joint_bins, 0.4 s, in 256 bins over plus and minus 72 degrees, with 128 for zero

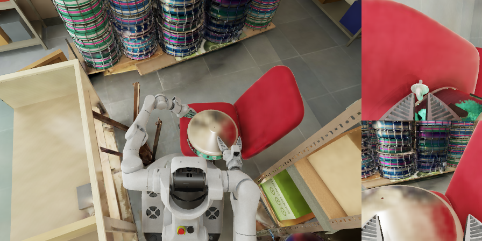R joints -128 4 9 -163 5 -17 5, 336 -273 617, 93 -3 -37, -2 -100 2, 119. L joints 2 15 41 -45 -126 61 38, 578 -84 468, 10 -72 -69, 24 -66 72, 16. Camera -187 45 1817, 47 -1 -88, 1 -100 2

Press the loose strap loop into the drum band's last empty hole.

128 128 128 128 128 128 128 252 129 128 127 125 128 127 130 0
